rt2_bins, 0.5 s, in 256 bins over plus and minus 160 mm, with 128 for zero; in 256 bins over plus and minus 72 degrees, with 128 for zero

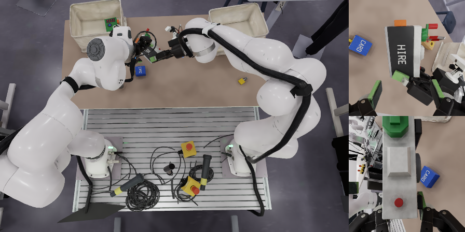R 426 76 149, -9 89 -44, 51 -34 -79, 49. L 408 108 237, 49 -34 -80, 51 -63 58, 82. Camera -141 -26 1069, 28 0 -96, -1 -100 -1

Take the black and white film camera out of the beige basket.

0 157 73 110 105 94 157 227 128 128 128 128 128 128 0
